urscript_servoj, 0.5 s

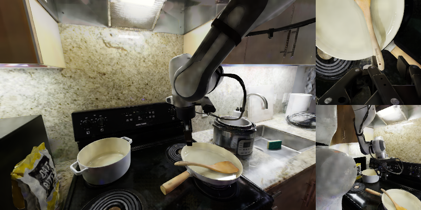R joints 5 4 3 -138 -14 139 -31, 481 45 252, -1 -17 -99, -77 63 -10, 38. Camera 100 381 536, 87 -43 -24, -45 -89 -3
servoj([0.0955, 0.0617, 0.0537, -2.4102, -0.2503, 2.4297, -0.5357])
rq_move(147)

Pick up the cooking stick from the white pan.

servoj([0.0947, 0.2924, 0.0381, -2.2489, -0.4209, 2.3237, -0.7264])
